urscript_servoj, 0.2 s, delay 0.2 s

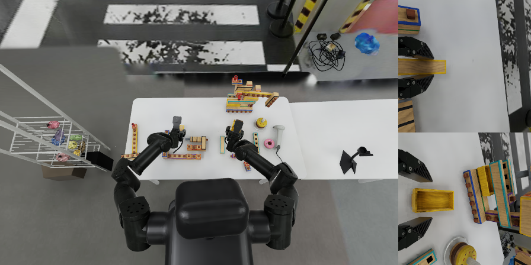R joints -36 -31 63 -77 -83 5 -55, 571 -228 64, 67 -23 -71, -33 -94 -1, 69. L joints -44 32 -61 -76 76 34 35, 570 147 61, 58 -9 -81, -17 -99 -1, 30. Camera 47 22 1337, 37 0 -93, -2 -100 -1
servoj([-0.6354, -0.5496, 1.0959, -1.3481, -1.4415, 0.0851, -0.9624]) # right
rq_move(89) # right
servoj([-0.7627, 0.5510, -1.0656, -1.3281, 1.3305, 0.5990, 0.6058]) # left
rq_move(182) # left

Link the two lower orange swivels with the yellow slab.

rq_move(88) # right
servoj([-0.6218, 0.6276, -0.9945, -1.6241, 1.4096, 0.5953, 0.8330]) # left
rq_move(255) # left
